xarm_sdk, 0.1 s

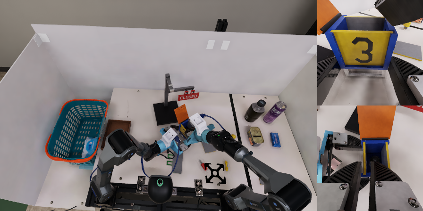R 284 -98 129, 52 37 -77, 59 -81 1, 15. L 303 -74 44, 58 -75 -32, -79 -62 0, 80. Camera -142 44 952, 57 2 -82, 6 -100 1
right.set_servo_cartesian([284.1, -98.3, 129.1, 179.0, -39.3, 36.7])
right.set_gripper_position(133)
left.set_servo_cartesian([303.0, -73.6, 44.3, -179.8, -71.3, -52.2])
left.set_gripper_position(707)

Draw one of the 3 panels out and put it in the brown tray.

right.set_servo_cartesian([281.4, -96.8, 124.3, 179.2, -38.6, 37.0])
right.set_gripper_position(130)
left.set_servo_cartesian([302.9, -73.6, 44.2, -179.6, -71.3, -52.4])
left.set_gripper_position(344)
